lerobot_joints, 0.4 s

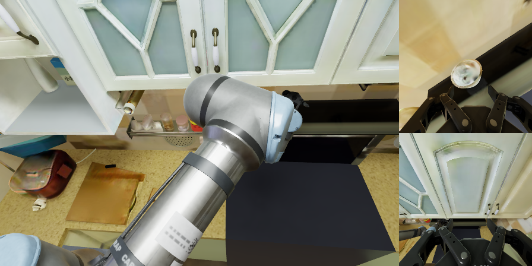R joints -117 -60 -128 -29 113 -17, 370 -528 1194, 84 1 -55, 1 -100 0, 87. L joints -123 -173 -64 13 112 10, 726 -207 577, 77 -5 -63, -37 -85 -38, 88. Camera -2 -1 1292, 64 14 -76, 9 -99 -11
{"right_j1.pos": -117.3, "right_j2.pos": -59.6, "right_j3.pos": -128.1, "right_j4.pos": -29.2, "right_j5.pos": 112.8, "right_j6.pos": -16.6, "right_grip.pos": 100, "left_j1.pos": -123.0, "left_j2.pos": -172.9, "left_j3.pos": -63.5, "left_j4.pos": 13.3, "left_j5.pos": 112.5, "left_j6.pos": 9.8, "left_grip.pos": 100}

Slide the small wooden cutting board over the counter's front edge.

{"right_j1.pos": -117.3, "right_j2.pos": -59.6, "right_j3.pos": -128.1, "right_j4.pos": -29.2, "right_j5.pos": 112.8, "right_j6.pos": -16.6, "right_grip.pos": 100, "left_j1.pos": -118.1, "left_j2.pos": -160.2, "left_j3.pos": -90.4, "left_j4.pos": 11.9, "left_j5.pos": 114.4, "left_j6.pos": 31.2, "left_grip.pos": 100}
